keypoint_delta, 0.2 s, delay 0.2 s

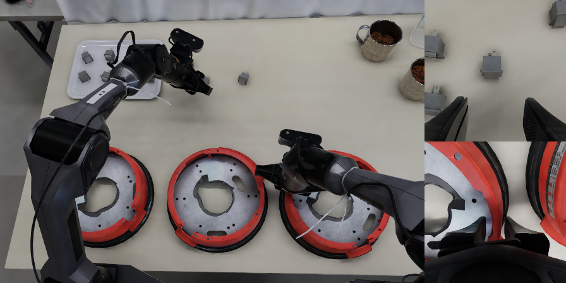R 127 797 225, 5 99 10, -97 3 26, 25. L -99 769 489, 26 90 35, 81 -1 -58, 45. Camera 853, -6 92 39, 100 7 0

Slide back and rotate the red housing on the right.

R500500500485500504513499497 L500500500496500503503500497
